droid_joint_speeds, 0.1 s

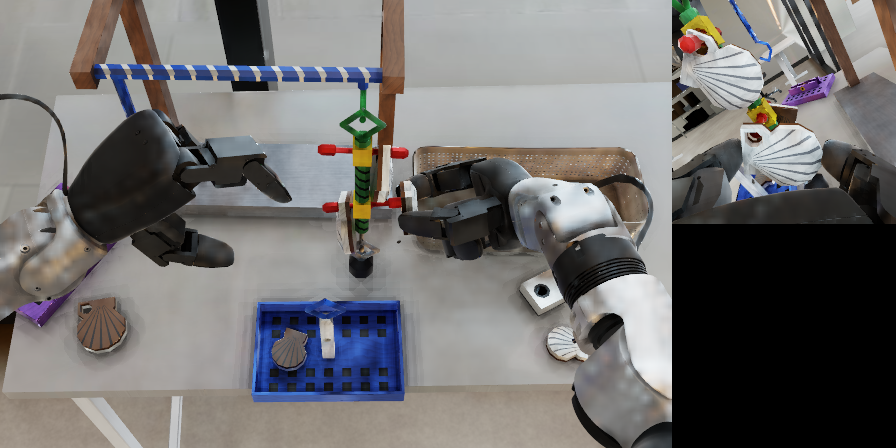R joints -68 -25 53 59 58 42 11, 405 -29 119, -8 99 -8, 85 3 -52, 56, tips -24 65 126, -23 130 118, -53 60 57. L joints -60 76 -71 7 -11 -42 25, 306 94 231, 14 -71 -69, 34 -62 70, 60, tips 6 47 129, 6 116 134, 42 40 58. Camera -3 -1 702, 55 5 -83, 6 -100 -2

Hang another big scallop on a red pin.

[0.00, 0.09, -0.03, -0.02, 0.04, 0.02, -0.12, 0.87, 0.000, 0.000, 0.000, 0.000, 0.000, 0.000, 0.000, 0.000, 0.000, 0.00, 0.00, 0.00, 0.00, 0.00, 0.00, 0.00, 0.30, 0.000, 0.000, 0.000, 0.000, 0.000, 0.000, 0.000, 0.000, 0.000]
